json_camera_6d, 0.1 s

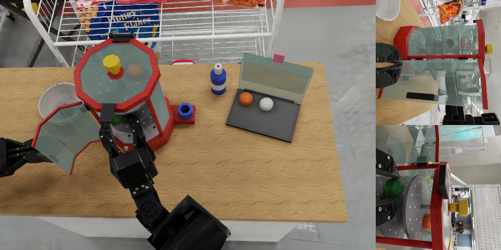R -163 -16 787, -39 -75 53, 91 -40 10, 36. L -317 51 852, 96 -20 18, 26 86 -43, 0. Camera 851, -9 -43 -90
{"right": {"position": [-0.163, -0.016, 0.787], "rotation": [-0.134, -0.522, -0.843, 0.912, -0.398, 0.101], "gripper": 0.036}, "left": {"position": [-0.317, 0.051, 0.852], "rotation": [0.068, -0.465, -0.883, 0.261, 0.862, -0.434], "gripper": 0.000}}

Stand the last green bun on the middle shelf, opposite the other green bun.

{"right": {"position": [-0.170, -0.030, 0.799], "rotation": [-0.138, -0.524, -0.840, 0.911, -0.400, 0.100], "gripper": 0.025}, "left": {"position": [-0.317, 0.051, 0.852], "rotation": [0.069, -0.464, -0.883, 0.261, 0.863, -0.433], "gripper": 0.000}}
